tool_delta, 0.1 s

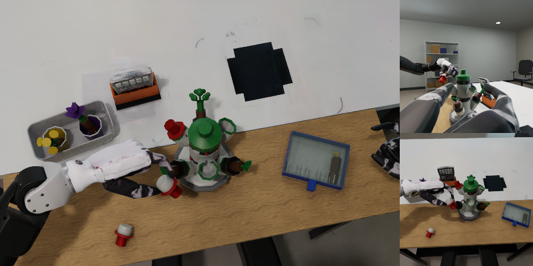R 315 755 258, -94 -30 14, 14 1 99, 45, tips 1 89 169, 0 151 180, -12 94 122, -29 102 125, -46 105 121. L -66 790 195, 68 64 -35, 66 -33 68, 29, tips -2 105 158, -3 159 162, 11 110 106, 31 106 108, 49 108 108. Camera 1005, 0 94 35, 100 0 0

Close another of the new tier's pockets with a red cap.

R500500500500500500503t500500500i500499500 L488524487489482496471t500500500r500500500
